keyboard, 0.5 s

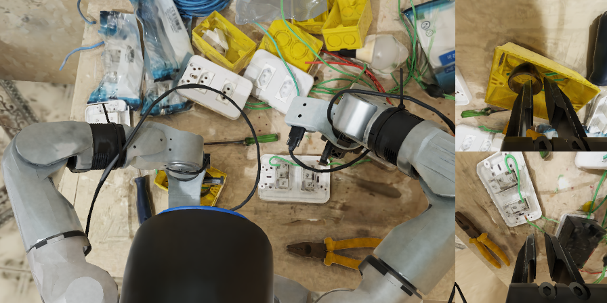R 174 791 250, 0 100 -1, 41 1 91, 12. L -62 851 211, 0 100 0, -100 0 3, 12. Camera 883, 0 95 30, 100 0 0

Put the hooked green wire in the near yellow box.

R> x1 L> r45 w2 x1
